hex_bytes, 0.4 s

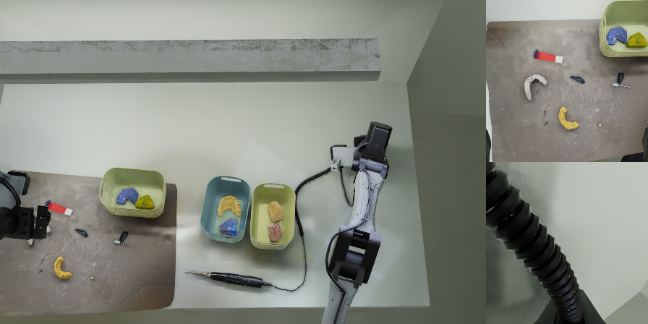R 347 1527 740, 14 78 61, -16 -59 79, 10. L -470 1227 436, 6 87 48, 99 -1 -11, 98. Camera 1545, 0 91 41, 100 0 0

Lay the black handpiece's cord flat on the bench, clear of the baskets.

74A8BF86567385B8D4F45800800800800800800000
